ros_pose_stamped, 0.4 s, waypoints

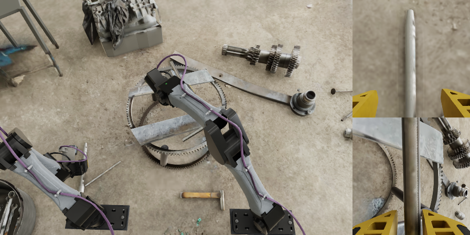R 467 -16 356, 55 -37 -75, 33 -73 60, 19. L 234 481 96, 49 6 -87, 11 -99 0, 58. Camera -40 -7 1205, 42 3 -90, 3 -100 -2
right_pose: {position: {x: 0.4675, y: -0.0161, z: 0.3555}, orientation: {x: 0.900, y: 0.253, z: 0.229, w: 0.270}}
right_gripper: {position: 0.0192}
left_pose: {position: {x: 0.2341, y: 0.4807, z: 0.0964}, orientation: {x: -0.965, y: -0.055, z: -0.257, w: 0.015}}
left_gripper: {position: 0.0578}

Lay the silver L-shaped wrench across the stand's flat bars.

right_pose: {position: {x: 0.4755, y: -0.0163, z: 0.3223}, orientation: {x: 0.885, y: 0.259, z: 0.248, w: 0.296}}
right_gripper: {position: 0.0000}
left_pose: {position: {x: 0.2370, y: 0.4773, z: 0.0948}, orientation: {x: -0.963, y: -0.053, z: -0.265, w: 0.006}}
left_gripper: {position: 0.0573}
